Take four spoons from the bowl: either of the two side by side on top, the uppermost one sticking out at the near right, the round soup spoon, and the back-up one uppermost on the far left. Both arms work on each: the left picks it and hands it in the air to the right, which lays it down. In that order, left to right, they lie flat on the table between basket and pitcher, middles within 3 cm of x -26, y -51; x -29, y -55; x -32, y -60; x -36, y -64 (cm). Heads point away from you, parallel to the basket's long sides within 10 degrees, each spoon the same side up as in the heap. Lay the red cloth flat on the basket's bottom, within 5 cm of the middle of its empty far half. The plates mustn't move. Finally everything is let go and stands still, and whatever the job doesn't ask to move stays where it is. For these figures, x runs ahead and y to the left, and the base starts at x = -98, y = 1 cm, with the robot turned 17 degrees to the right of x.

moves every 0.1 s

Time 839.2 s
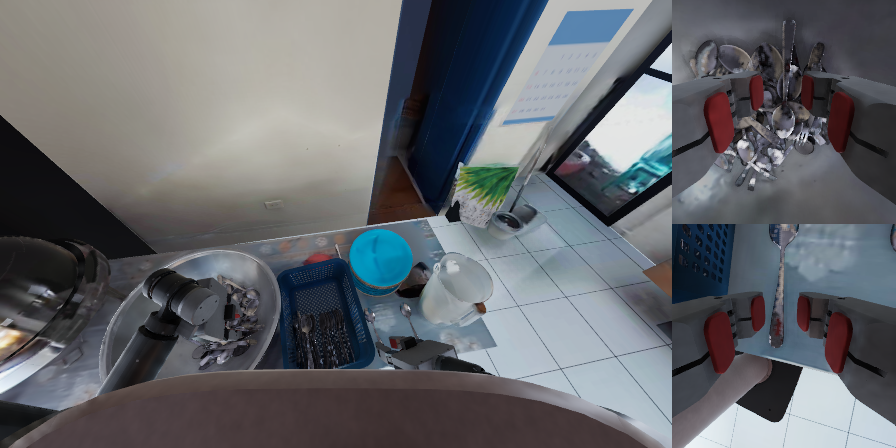C551 R541723294468588535592521532042e609620211 L411705306498599512515512402047e404622239 E500550

R501489498 L498505496505500501500
R502489498 L499503497504500501508
R503488497 L498503498505500501500
R503487497 L498504497505501501500
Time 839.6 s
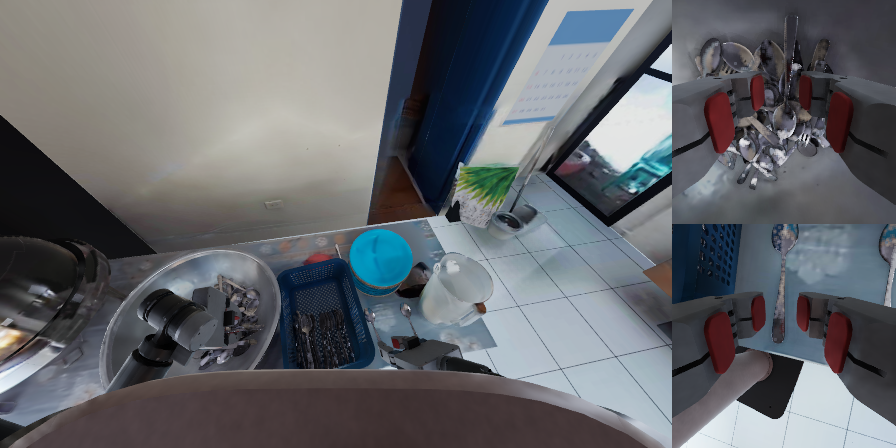C551 R542719293468588535592521532041e610619209 L410706306497598518514519403045e403623231 E500550

R503487497 L498504497504500501508
R501486499499500501493 L499503498504500500500
R499486500499500501494 L499503498504500500500
R497486501500500502508 L498503497503500501507
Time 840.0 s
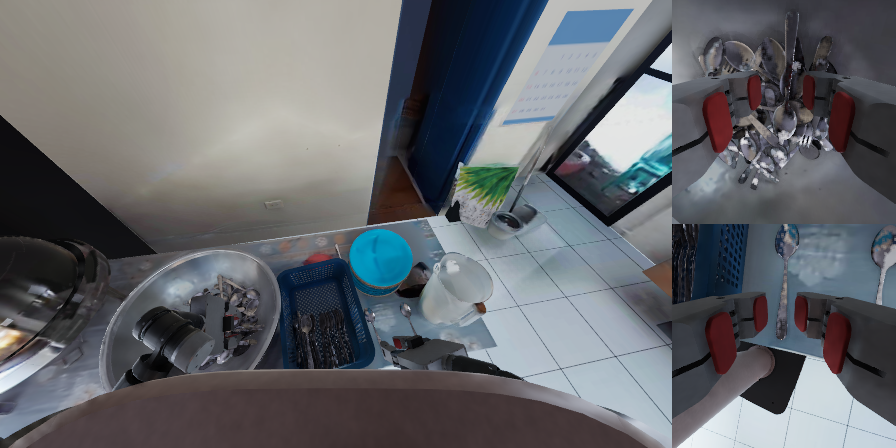C551 R542713293467588534592522532035e612619209 L410708305496597525514526404052e401623223 E500550

R497485501 L499503498503500501500
R499486501499500502500 L499503499504500501500
R498491501499500502507 L499502498502500500507
R498491503500500502500 L499502497501500500500
